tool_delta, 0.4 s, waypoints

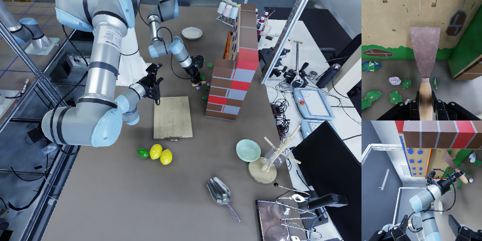R -99 672 803, 57 3 82, -1 100 -4, 88. L 138 890 945, 54 84 -10, -19 0 -98, 28. Camera 1000, 0 82 58, 100 -1 0

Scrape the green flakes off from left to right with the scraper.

R500500500 L483495545500495500472
